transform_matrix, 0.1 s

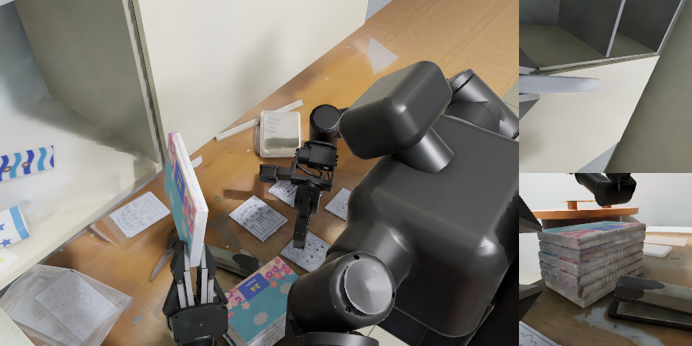R 219 -25 99, -40 85 -33, 15 -30 -94, 52. L 207 283 415, 44 -48 76, -53 -82 -21, 18. Camera -114 528 986, 43 -54 -72, -78 -63 0
right matrix: 0.904 0.150 -0.401 0.219 0.428 -0.298 0.853 -0.025 0.008 -0.943 -0.333 0.099; gripper: 0.052
left matrix: -0.726 -0.526 0.443 0.207 0.305 -0.824 -0.478 0.283 0.617 -0.212 0.758 0.415; gripper: 0.018

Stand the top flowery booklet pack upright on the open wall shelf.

right matrix: 0.892 0.157 -0.423 0.220 0.452 -0.300 0.840 -0.025 0.005 -0.941 -0.339 0.099; gripper: 0.053
left matrix: -0.728 -0.524 0.442 0.215 0.346 -0.837 -0.423 0.293 0.592 -0.155 0.791 0.430; gripper: 0.000
